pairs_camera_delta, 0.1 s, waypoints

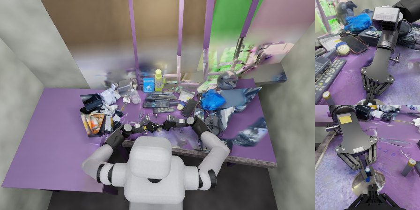R 28 170 1437, -87 18 46, 8 -87 49, 0. L -1 166 1413, 83 -5 56, 36 81 -46, 9. Camera 1342, 0 -50 -87

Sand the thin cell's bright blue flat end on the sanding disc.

R: position x=-1 y=+0 z=+0 rotation rx=-0.4 ry=+0.3 rz=-0.2 | L: position x=+4 y=+21 z=-3 rotation rx=-1.4 ry=-0.8 rz=+0.9 grip=-9
